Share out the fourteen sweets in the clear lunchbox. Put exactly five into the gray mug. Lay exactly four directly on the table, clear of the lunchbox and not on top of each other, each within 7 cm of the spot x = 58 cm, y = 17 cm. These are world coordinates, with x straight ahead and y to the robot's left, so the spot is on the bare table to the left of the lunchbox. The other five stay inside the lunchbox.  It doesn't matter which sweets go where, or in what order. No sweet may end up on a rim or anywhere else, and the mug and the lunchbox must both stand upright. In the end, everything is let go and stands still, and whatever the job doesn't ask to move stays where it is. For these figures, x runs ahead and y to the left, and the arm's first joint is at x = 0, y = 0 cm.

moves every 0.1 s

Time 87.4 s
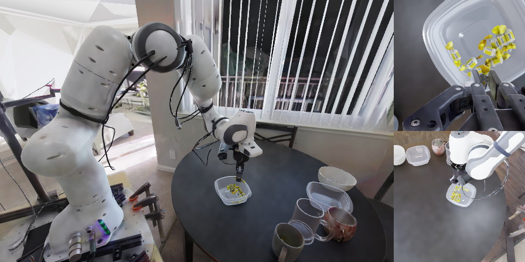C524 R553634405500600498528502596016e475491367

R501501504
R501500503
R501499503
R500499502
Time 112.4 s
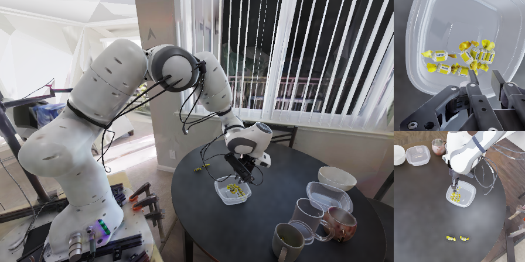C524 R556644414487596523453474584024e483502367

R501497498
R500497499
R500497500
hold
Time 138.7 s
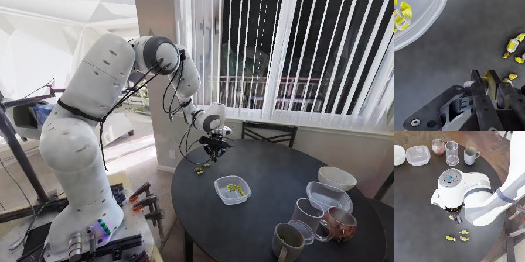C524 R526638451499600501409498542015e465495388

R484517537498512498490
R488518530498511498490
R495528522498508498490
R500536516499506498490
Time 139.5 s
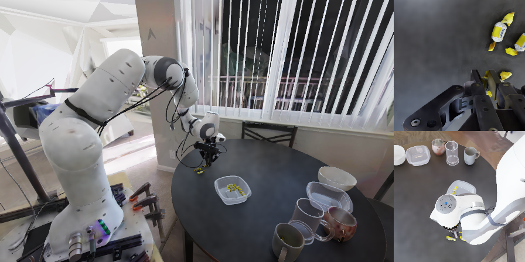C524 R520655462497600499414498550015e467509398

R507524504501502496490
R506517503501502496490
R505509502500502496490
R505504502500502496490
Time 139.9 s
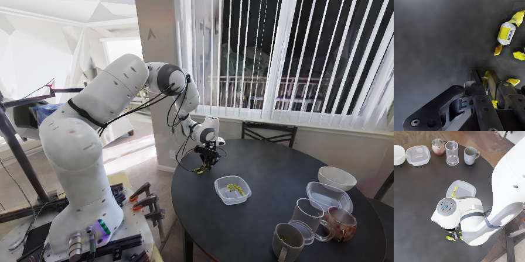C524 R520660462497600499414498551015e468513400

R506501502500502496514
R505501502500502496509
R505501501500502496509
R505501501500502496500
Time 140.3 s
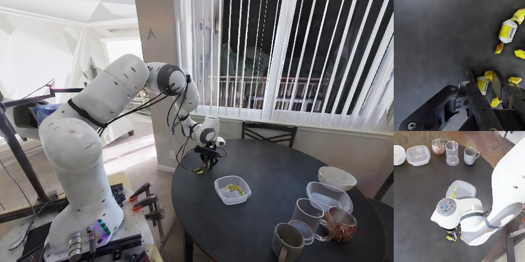C524 R521660462498600499414499551025e468513400

R498498495500501497500
R491494489
R490480488
R491464487
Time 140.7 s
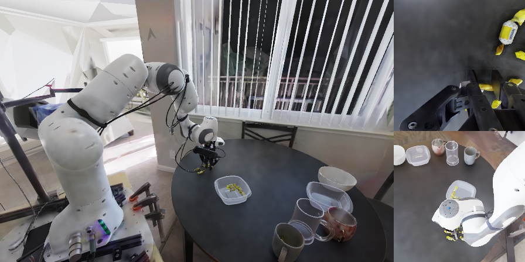C524 R521660462500600500414500552024e467512400

R493446489
R493433490
R491428489
R489427487
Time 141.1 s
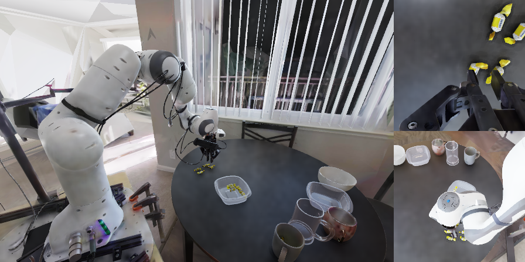C524 R522645463502600502414501552024e463502397

R488428485498500502500
R488430485498500502500
R487432484498500502540
R488433485498500502540
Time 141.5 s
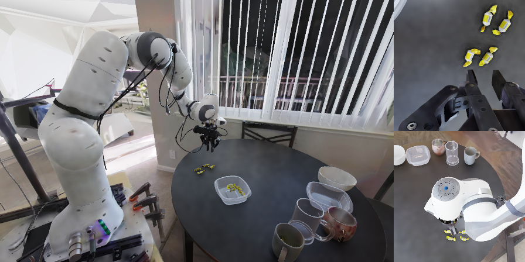C524 R522626463502600502414501552031e458491391

R488452485498500502540
R489470485498501502540
R491488487498501502540
R493499490497500502534
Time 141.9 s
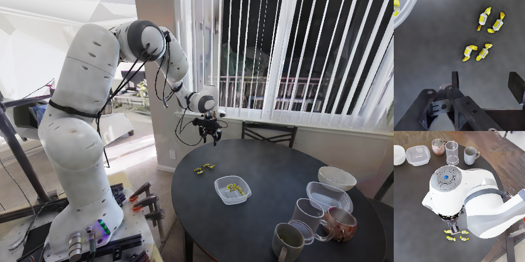C524 R521617462502600502415501552068e455486387

R496503493498500502525
R498504496498500502516
R500505498498500502506
R501504499
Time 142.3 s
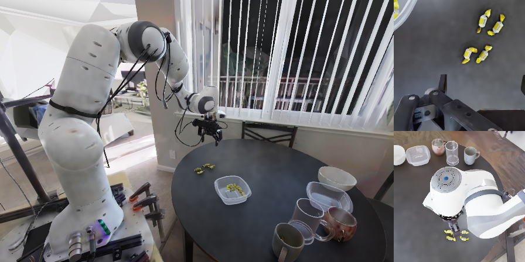C524 R521618462501600501415501552089e455487387

R501502499
hold
R500499498
R499498497
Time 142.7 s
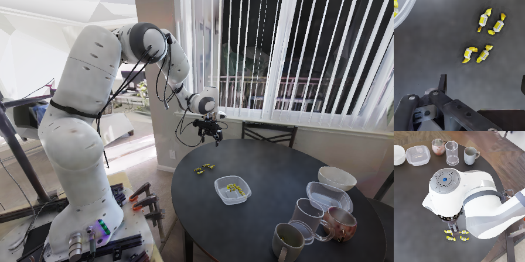C524 R521619462501600501415501552089e456487388

R499498497
R499499497
R500499498
hold
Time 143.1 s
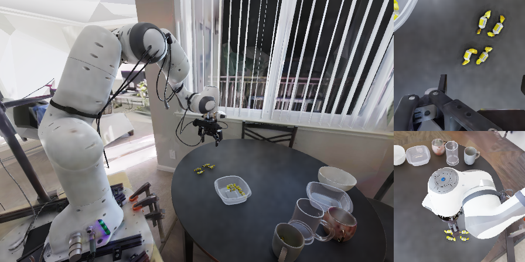C524 R521618462500600500415500552089e456487388

hold
hold
hold
hold
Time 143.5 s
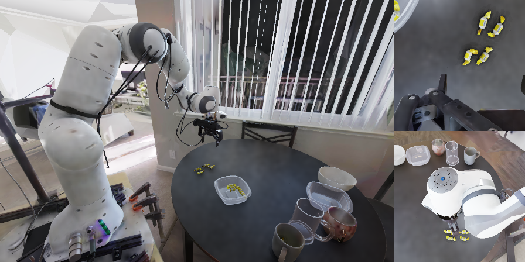C524 R521618462500600499415500552089e456487388

hold
hold
hold
hold
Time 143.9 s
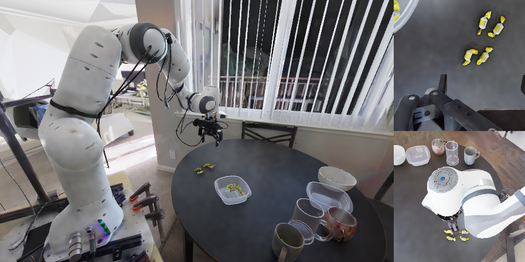C524 R521618462500600499415500552089e456487388

hold
hold
hold
hold
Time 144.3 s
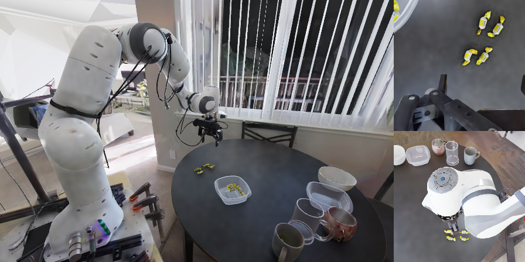C524 R521618462500600499415500552089e456487388

done
